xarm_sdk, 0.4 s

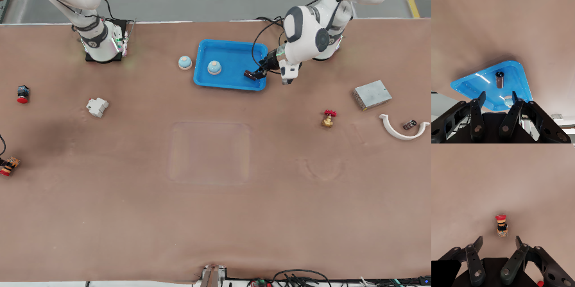R 579 -830 98, 0 -2 -100, -45 -89 2, 78. L 172 199 87, -30 -47 -83, 86 -51 -2, 64. Camera 864 33 1039, -34 -1 -94, 0 100 -2
right.set_servo_cartesian([579.1, -830.3, 97.6, 178.8, -0.3, -26.5])
right.set_gripper_position(789)
left.set_servo_cartesian([171.5, 198.9, 87.0, -178.8, 33.8, 59.7])
left.set_gripper_position(652)

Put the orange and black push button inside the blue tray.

right.set_servo_cartesian([580.4, -826.7, 98.5, 180.1, -0.1, -27.9])
right.set_gripper_position(795)
left.set_servo_cartesian([169.0, 201.0, 88.4, -180.5, 35.1, 59.2])
left.set_gripper_position(658)
